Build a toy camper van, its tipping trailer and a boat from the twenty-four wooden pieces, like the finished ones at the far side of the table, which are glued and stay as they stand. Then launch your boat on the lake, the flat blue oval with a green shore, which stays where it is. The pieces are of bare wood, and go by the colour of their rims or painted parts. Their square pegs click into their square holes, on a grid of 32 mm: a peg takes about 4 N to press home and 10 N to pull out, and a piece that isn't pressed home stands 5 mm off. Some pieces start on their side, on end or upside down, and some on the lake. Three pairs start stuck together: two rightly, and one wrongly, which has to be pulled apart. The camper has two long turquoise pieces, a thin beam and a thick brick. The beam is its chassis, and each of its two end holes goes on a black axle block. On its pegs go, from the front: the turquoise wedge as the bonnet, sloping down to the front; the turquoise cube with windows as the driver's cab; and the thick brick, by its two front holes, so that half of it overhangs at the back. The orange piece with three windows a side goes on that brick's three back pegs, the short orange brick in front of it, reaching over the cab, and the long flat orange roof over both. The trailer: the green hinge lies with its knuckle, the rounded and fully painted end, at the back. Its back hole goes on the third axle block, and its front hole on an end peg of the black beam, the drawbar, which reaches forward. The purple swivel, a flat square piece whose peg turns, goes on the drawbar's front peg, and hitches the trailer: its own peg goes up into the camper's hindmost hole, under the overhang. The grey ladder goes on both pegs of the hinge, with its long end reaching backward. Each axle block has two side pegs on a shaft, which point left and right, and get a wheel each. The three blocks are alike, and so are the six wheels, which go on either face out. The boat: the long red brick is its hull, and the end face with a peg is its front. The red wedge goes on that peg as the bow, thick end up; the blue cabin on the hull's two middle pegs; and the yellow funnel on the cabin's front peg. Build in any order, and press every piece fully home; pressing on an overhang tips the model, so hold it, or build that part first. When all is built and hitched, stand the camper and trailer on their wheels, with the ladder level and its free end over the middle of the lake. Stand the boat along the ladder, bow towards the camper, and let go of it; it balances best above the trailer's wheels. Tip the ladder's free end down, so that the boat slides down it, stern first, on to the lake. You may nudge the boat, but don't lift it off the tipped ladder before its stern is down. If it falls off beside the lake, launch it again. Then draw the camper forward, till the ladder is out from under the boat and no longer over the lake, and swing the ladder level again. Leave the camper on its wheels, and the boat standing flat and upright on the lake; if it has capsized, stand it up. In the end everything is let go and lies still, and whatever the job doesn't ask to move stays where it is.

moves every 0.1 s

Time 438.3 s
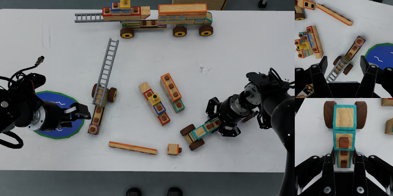C575 R554745287470593479447502585033e573632268 L454708285542590510586457526065e403610236

R499500501500500501467e495500500
R500500501501499500470
R500500501501499500470
R499500500500500500470
R500484500500500499490
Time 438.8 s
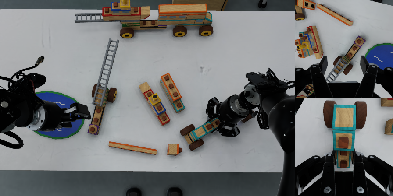C575 R554744287470593479447502585031e572630267 L454708285542590510586457526065e403610236

R501468500501499499490
R507465503504494493490
R513472502506490487490
R511478502507489486490
R511482501507488486490
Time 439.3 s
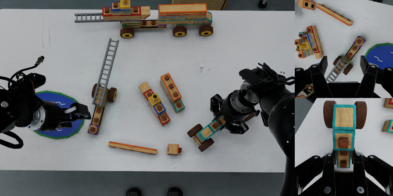C575 R559731287490598484436506577031e565615264 L454708285542590510586457526065e403610236

R511485501507487487490
R511486501508487487490
R511487501508487488490
R511488501507486488490e491484489
R512489501507486489490e497485490
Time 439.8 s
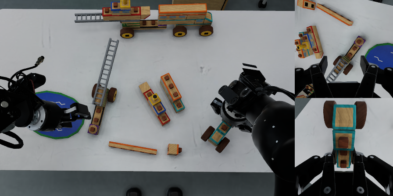C575 R566725288516599499421513560031e555606258 L454708285542590510586457526065e403610236

R508489500507486491490
R509489501508486491490
R510489501507485491490e500488491
R511489501506484491490e508489494
R508491501506485493490
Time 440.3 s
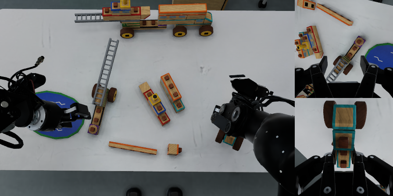C575 R571719290530594518410521538031e554600254 L454708285542590510586457526065e403610236

R509491502506484493490
R510491502506484492490e506494496
R511492503505484492490e512495499
R509494502504484495490
R510494503504483494490
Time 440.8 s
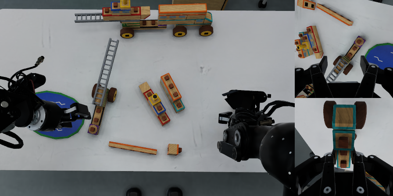C575 R575715293532587538405530511031e555598252 L454708285542590510586457526065e403610236

R511494503504483494490
R511494504503483494490e515498502
R512494505502483494490e521498503
R510497505501484496490
R512497504501483495490
